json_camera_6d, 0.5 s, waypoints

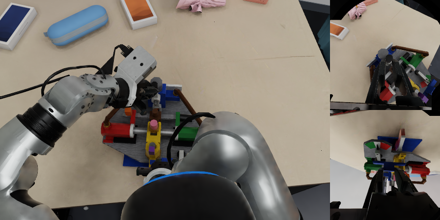R 4 110 578, 9 -23 97, -100 1 10, 24. L -28 -46 603, 55 -10 83, 67 64 -37, 13. Camera 696, 0 -46 -89
{"right": {"position": [0.004, 0.110, 0.578], "rotation": [0.028, 0.973, 0.231, -0.995, 0.006, 0.098], "gripper": 0.024}, "left": {"position": [-0.028, -0.046, 0.603], "rotation": [0.496, -0.759, -0.422, 0.669, 0.644, -0.372], "gripper": 0.013}}

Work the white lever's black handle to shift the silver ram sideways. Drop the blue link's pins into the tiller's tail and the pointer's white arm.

{"right": {"position": [0.002, 0.110, 0.581], "rotation": [0.011, 0.973, 0.230, -0.994, -0.013, 0.105], "gripper": 0.000}, "left": {"position": [-0.029, -0.046, 0.603], "rotation": [0.498, -0.758, -0.421, 0.666, 0.645, -0.374], "gripper": 0.000}}
